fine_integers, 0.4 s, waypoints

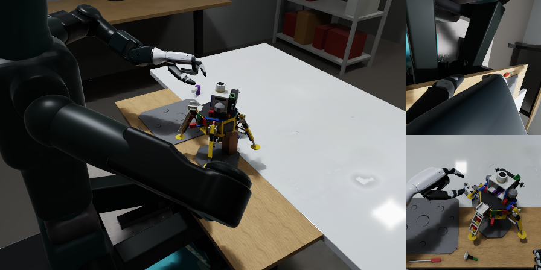R 242 -125 82, -8 69 -71, -13 70 70, 28, tips -29 57 214, -22 101 208, -28 67 143, -46 80 131, -69 90 130. L 476 64 258, 18 -93 -33, 90 2 43, 37, tips 6 65 219, 1 121 214, 16 74 153, 34 84 140, 58 94 142. Camera -34 -789 747, 42 69 -58, 85 -52 -1
24182,-12543,8171,2392,-28772,-11765,2823,-2941,5706,21421,-2195,10124,20759,-2797,6677,14328,-4578,7993,13078,-6918,8965,12999,47568,6395,25824,15645,11702,-6044,3735,580,6451,21894,58,12081,21410,1567,7352,15290,3416,8419,14047,5816,9419,14215

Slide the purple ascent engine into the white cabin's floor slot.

24200,-12552,8141,2385,-28773,-11754,3365,-2960,5790,21408,-2197,10114,20756,-2789,6683,14315,-4578,7993,13078,-6918,8965,12999,47548,12592,20456,19021,10871,-1890,4474,598,6535,21887,73,12020,21407,1566,7352,15289,3416,8419,14047,5816,9419,14215
